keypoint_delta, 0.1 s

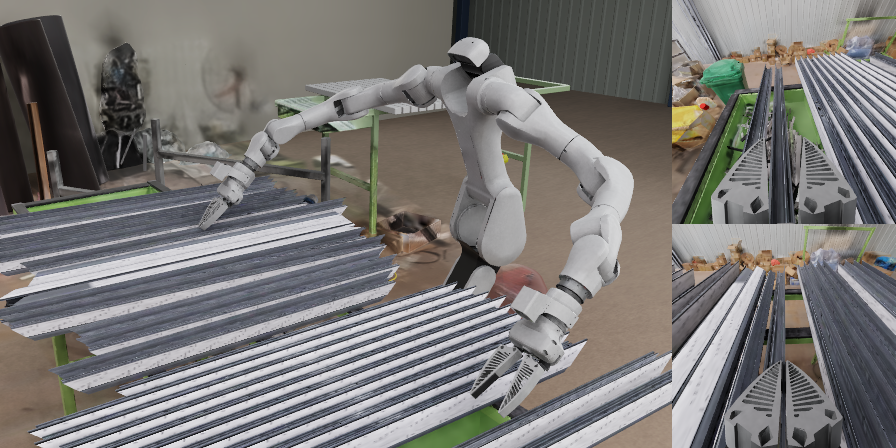R -439 781 2126, -59 72 -38, -54 0 84, 4. L 283 729 1062, -63 65 -42, -51 6 86, 63. Camera 955, 0 34 94, 100 0 0

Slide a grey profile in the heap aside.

R482496521496499505501498498 L500500500498501504503500496
